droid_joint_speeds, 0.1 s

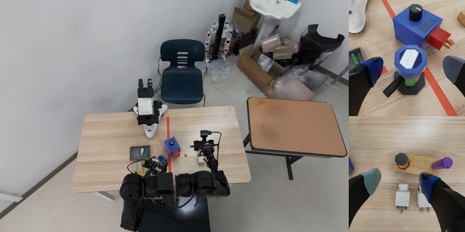R joints 3 29 -4 109 28 -13 -63, 319 -213 163, 55 0 -83, 2 -100 1, 50. L joints 34 -9 13 109 3 -6 2, 226 60 136, 83 -37 -42, -41 -91 0, 75. Camera -182 -38 1380, 51 0 -86, -4 -100 -2

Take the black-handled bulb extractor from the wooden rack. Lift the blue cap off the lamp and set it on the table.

[0.75, -0.17, -0.31, -0.68, -0.23, -0.27, -0.60, 0.50, 0.00, 0.00, 0.00, 0.00, 0.00, 0.00, 0.00, 0.25]
